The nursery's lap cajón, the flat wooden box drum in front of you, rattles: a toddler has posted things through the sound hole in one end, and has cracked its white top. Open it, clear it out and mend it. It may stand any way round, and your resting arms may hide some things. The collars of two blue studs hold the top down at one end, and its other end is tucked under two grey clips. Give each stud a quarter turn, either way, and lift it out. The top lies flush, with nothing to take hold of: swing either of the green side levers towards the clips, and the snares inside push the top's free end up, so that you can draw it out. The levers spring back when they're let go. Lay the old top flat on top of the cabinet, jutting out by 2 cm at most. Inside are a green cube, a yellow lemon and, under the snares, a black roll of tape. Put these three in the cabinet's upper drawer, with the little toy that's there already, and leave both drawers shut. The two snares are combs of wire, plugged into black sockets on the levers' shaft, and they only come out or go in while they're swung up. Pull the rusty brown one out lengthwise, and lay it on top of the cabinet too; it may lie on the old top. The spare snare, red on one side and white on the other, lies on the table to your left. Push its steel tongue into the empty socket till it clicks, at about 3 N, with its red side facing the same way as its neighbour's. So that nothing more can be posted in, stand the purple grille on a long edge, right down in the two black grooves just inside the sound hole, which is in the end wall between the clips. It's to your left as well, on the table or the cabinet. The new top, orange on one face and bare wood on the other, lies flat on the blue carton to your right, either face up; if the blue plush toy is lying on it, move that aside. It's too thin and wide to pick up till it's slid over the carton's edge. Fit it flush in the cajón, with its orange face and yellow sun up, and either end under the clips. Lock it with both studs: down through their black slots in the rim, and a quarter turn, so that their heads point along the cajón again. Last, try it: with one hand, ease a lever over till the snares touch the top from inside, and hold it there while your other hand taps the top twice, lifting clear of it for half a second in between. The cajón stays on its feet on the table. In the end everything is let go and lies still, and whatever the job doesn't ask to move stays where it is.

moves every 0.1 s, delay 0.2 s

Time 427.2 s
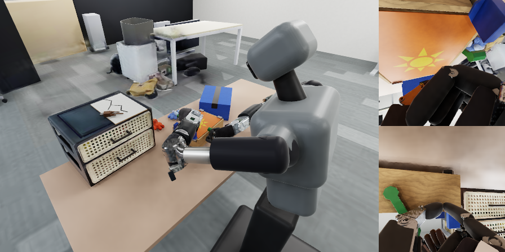C535 R517652433420549534461500408001e604628477 L502637462511567573412473538000e486604360

R499505497
R500506498
R501506498
R501507498
R502508497
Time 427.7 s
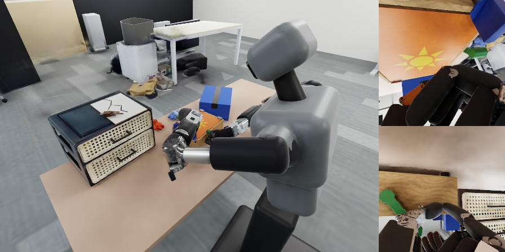C535 R517653432420549534461500408001e603629476 L502637462511567573411473538000e486604360

R502507497
R503500495
R504494494e502506496
R503495494e502505496
R502500497
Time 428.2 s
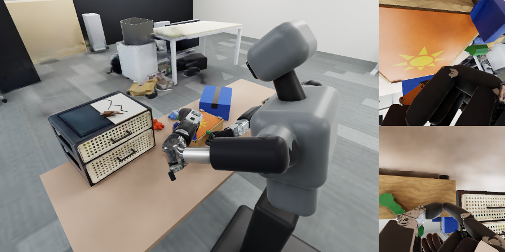C535 R517654431420549535461500408001e603630475 L502637462511567573411473538000e486604360

R501502499
R501502499
R501502499
R501502499
R501502499
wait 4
R502500499 L498495498500500500540
R504500498 L496490496500500500540
R505500498 L494486496500500500540
R505500498 L494486497500500500537
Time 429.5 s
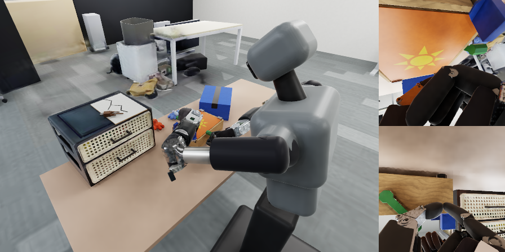C535 R518653430420550534461500408001e603631474 L501636461512567573412473538021e486604359

R505500499 L494486497500500500525
R505500498 L495487496500500500510
R506500499 L495487496
R506499499e507505496 L494487496e495485496
R505499499e508506495 L493487495e495483495
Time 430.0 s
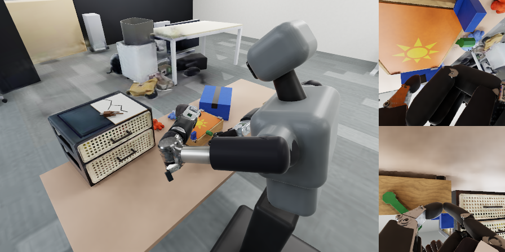C535 R521653428420550534461499408001e605632474 L498629459512567573411474538064e484599356

R505498497 L493487495
R505498497 L494488495
R505499498 L494487495
R505499499 L494487495
R505499499 L494488496
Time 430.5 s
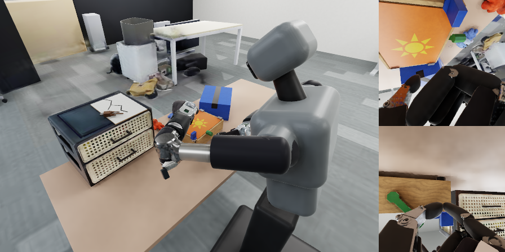C535 R523653427420550534461499408001e608633473 L495623456512567573411474538064e482594354

R504498500e507504496 L493489494e497483494
R504496501e508505496 L492490493e497482493
R504495501 L491490492
R503495501 L492491492
R503495502 L492491492
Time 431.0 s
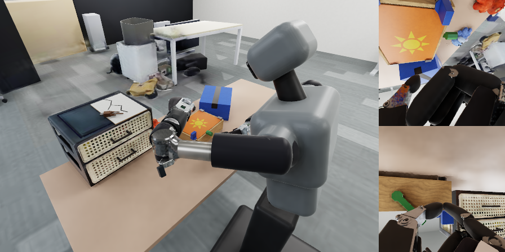C535 R526652427420550534461500408001e610634472 L492617453512567573411474538064e481588350

R503495502 L492490493
R503495502 L492490493
R503495502e507504496 L492491493
R503495502e507505495 L492491492e499486492
R502495501 L492491492e500485491
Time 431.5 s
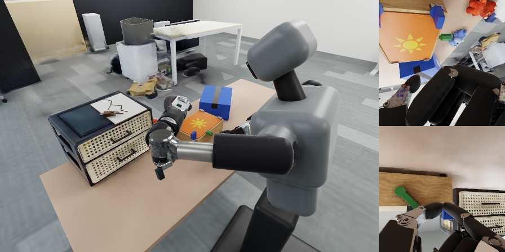C535 R527649427420549534461500408001e612634472 L487613448512567573411474538064e480584345

R501494502 L491492491
R502494503 L491493491
R502494503 L491492491
R502495503 L492492492
R502495503e506504496 L492492492
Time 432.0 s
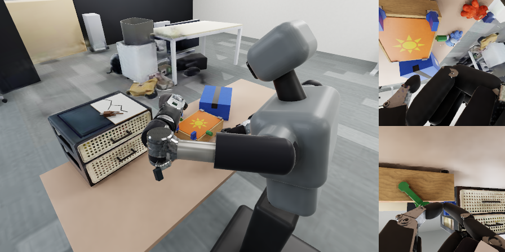C535 R528647428420550534461499408001e613634472 L483609444512567573411474538064e480579340

R502494503e506505495 L492492492
R502494502 L491491492
R501494502 L491491492
R502495503 L491491492
R502494503 L491491491
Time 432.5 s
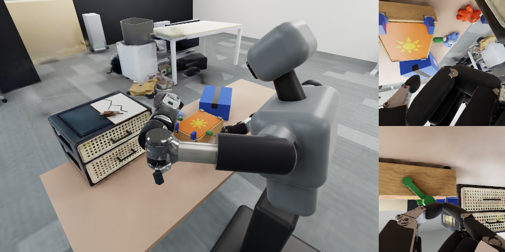C535 R529645429420550534461499408001e615635471 L479606440512567573411474538064e480576336

R502494503 L492491492
R502494503e504503496 L492491492
R502495503e505504495 L491491492
R501495502 L491491492
R501494502 L490491492
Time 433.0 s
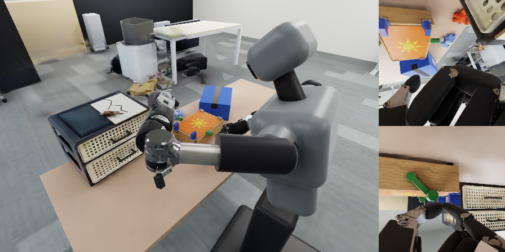C535 R530642430420550534461500408001e617635471 L474601435512567573412474539064e481574331

R502494502 L490491491
R502494503 L491491492
R502495503 L492492493
R501496502e503504496 L494494495
R501497502e503505494 L495493497
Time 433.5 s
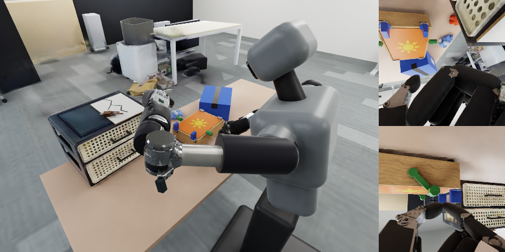C535 R531640431420550534461499408001e618635471 L470598431512567573411474539064e482571327

R501496501 L496492497
R501496501 L496491497
R501496501 L496492497
R501497501 L496492498
R501497502 L497493498
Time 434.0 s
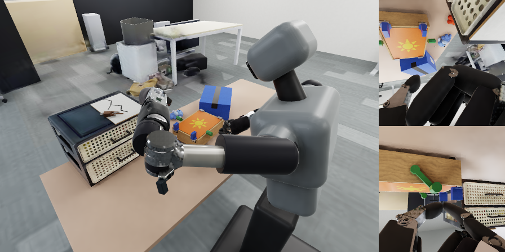C535 R532638431420550534461499408001e619636469 L468595429512567573412474539064e482570325

R501497502 L497493498
R501498502e503505495 L497494498
R501498502e503506494 L497495498
R501498500 L498495499
R500497500 L498495499
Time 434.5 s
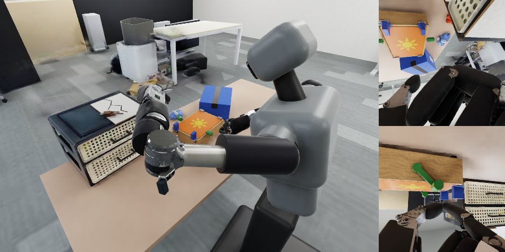C535 R532637432420550534461500408001e619637469 L467592428512567573412474539064e483569325

R500497501 L498495499
R500497501 L497496498
R500498501 L497496498
R500498501e502504495 L498495499
R501497501e502504495 L498495499
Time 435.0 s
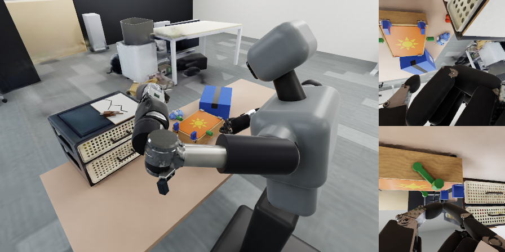C535 R532637432420550534461500408001e620637468 L467590427512567573412474539064e483568324

R501498500 L498495498
R500498501 L497495498
R500498501 L498495499
R501498501 L498497499
L499498500
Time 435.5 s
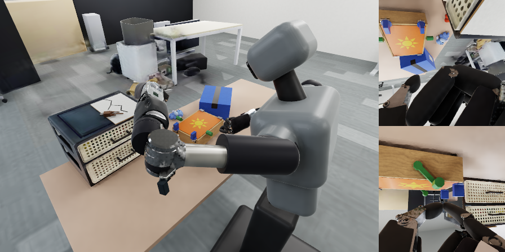C535 R533636432420550534461499408001e620638467 L466589427512567573412474539064e483568323

hold
hold
hold
hold
hold
hold
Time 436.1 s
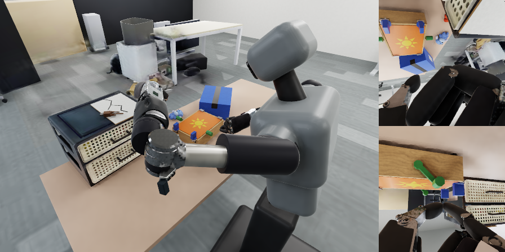C535 R533636432420549534461500408001e620638467 L466588426512567573411474538065e483568323

R500500500500500500540
R500500500500500500540
R499500500500500500540
R499500500500500500537
R500500500500500500525
R500500500500500500510
hold
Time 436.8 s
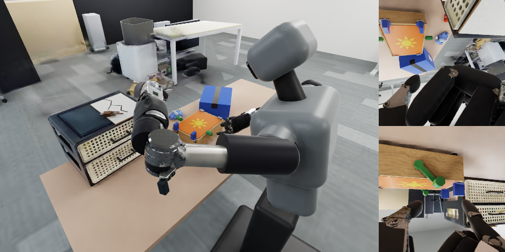C535 R533636432420550534461500408059e621638467 L466588426512567573411473538065e483568323

hold
hold
hold
hold
hold
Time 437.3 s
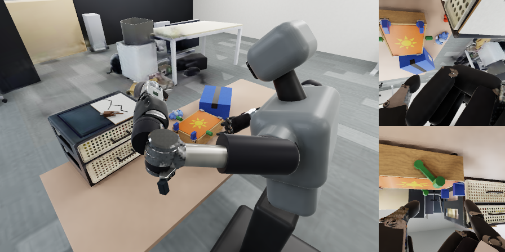C535 R533636432420550534461500408063e621638467 L466588426512567573411473538065e483568323

hold
hold
hold
hold
hold
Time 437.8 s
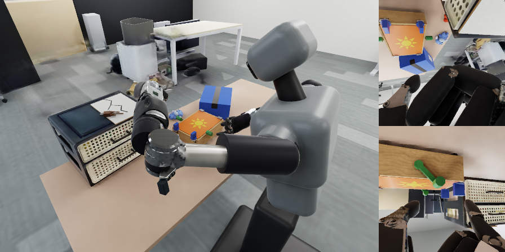C535 R533636432420550534461500408063e621638467 L466588426512567573411473538065e483568323

hold
hold
hold
hold
hold
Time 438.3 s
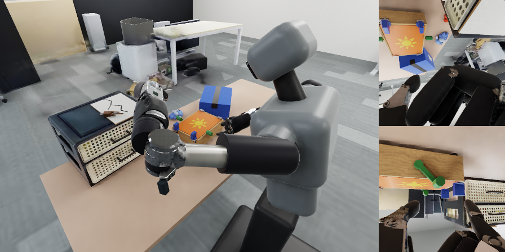C535 R533636432420550534461500408063e621638467 L466588426512567573411473538065e483568323

done
